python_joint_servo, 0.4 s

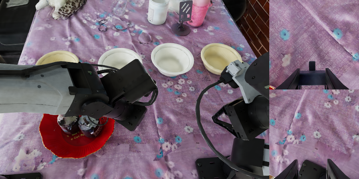R joints 60 34 54 -86 12 34, 85 -234 182, 38 24 -89, 41 -91 -7, 37. L joints -69 94 62 -31 -8 -26, 156 -42 80, 29 -36 -89, -68 -73 8, 31. Camera -82 -6 557, 55 -8 -83, -9 -100 4
right.servo_j([1.047, 0.587, 0.935, -1.496, 0.213, 0.592])
right.gripper.move(0.037)
left.servo_j([-1.211, 1.641, 1.075, -0.549, -0.145, -0.450])
left.gripper.move(0.031)

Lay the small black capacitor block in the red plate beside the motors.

right.gripper.move(0.036)
left.servo_j([-1.428, 1.260, 0.859, -0.837, -0.369, -1.002])
left.gripper.move(0.000)
